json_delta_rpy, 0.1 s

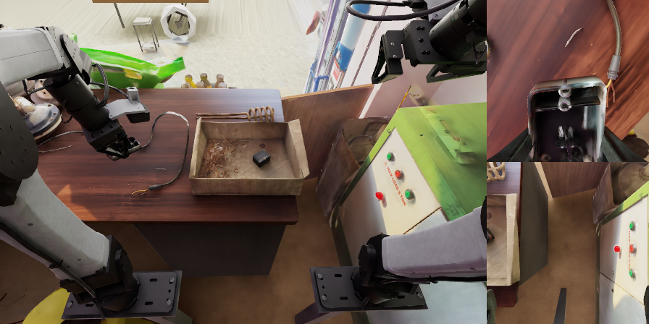R 274 -279 317, 45 2 -89, 3 -100 -1, 98. L 291 291 125, 6 -14 -99, -83 -56 3, 43. Camera -96 12 550, 62 -2 -78, -2 -100 1

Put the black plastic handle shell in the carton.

{"left": {"position": {"x": 1.6, "y": -7.5, "z": -0.2}, "rotation": {"roll": 0.0, "pitch": -0.1, "yaw": -0.8}, "grip": 0.00}}
